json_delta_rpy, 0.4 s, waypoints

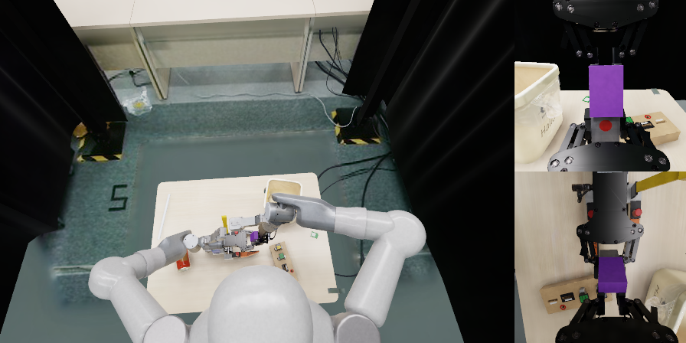R 339 -17 207, -1 26 -97, 100 -1 -2, 14. L 340 -1 148, 1 -100 0, -100 -1 0, 30. Camera 48 -8 1299, 46 -1 -89, -6 -100 -2

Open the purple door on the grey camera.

{"right": {"position": {"x": 0.3, "y": 20.3, "z": 5.3}, "rotation": {"roll": 0.2, "pitch": -0.3, "yaw": 0.3}, "grip": 0.20}, "left": {"position": {"x": 0.2, "y": 0.1, "z": -0.3}, "grip": 0.00}}
